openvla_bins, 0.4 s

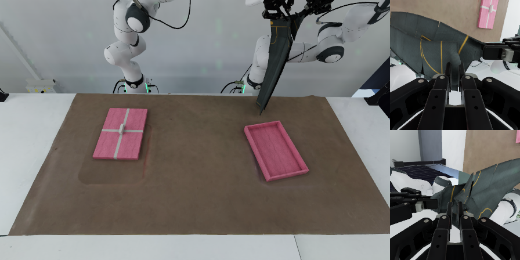R 362 -445 767, 73 33 59, -67 49 56, 11. L 432 -462 782, -65 50 57, -75 -31 -58, 12. Camera 894, 3 -58 -81

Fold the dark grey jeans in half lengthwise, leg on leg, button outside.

128 128 128 128 128 128 1 128 128 128 128 128 128 0
